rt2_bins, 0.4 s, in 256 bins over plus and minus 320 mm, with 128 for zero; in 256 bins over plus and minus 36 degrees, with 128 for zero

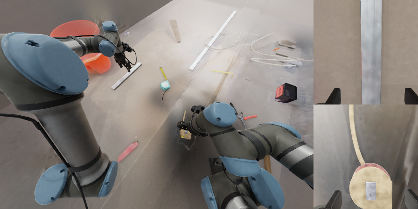R 213 -181 90, 0 0 -100, -35 -94 0, 87. L 725 282 73, 0 0 -100, -56 -83 0, 87. Camera 122 1 650, 43 1 -90, 1 -100 -1

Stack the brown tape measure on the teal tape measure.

0 128 128 124 128 128 128 0 128 128 128 128 128 128 1
